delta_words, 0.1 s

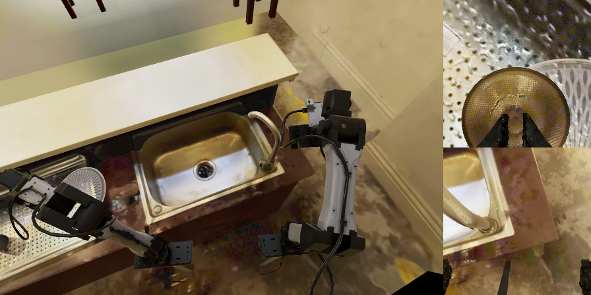R 257 655 407, -2 88 47, 100 -2 8, 94. L -666 875 281, -41 90 16, 39 2 92, 13. Camera 963, -1 87 49, 100 2 0

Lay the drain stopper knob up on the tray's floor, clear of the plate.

R right 0 tipaway 0 L left 88 up 10 near 23 tipaway 2 ccw 6 tipleft 5 close 13
